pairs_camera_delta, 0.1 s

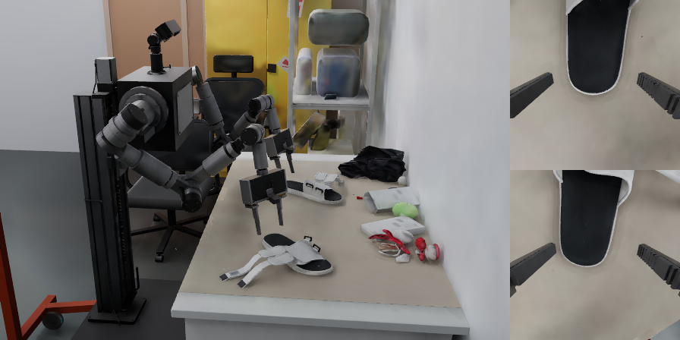R 48 181 1732, 14 97 18, -74 23 -64, 92. L 132 15 2204, 26 95 18, -48 29 -83, 92. Camera 840, 0 -94 -34

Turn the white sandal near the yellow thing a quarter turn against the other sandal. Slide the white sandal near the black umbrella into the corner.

R: position x=+3 y=+1 z=+2 rotation rx=+0.7 ry=+1.2 rz=+0.9 | L: position x=+2 y=+0 z=-1 rotation rx=+0.2 ry=+0.4 rz=-0.2
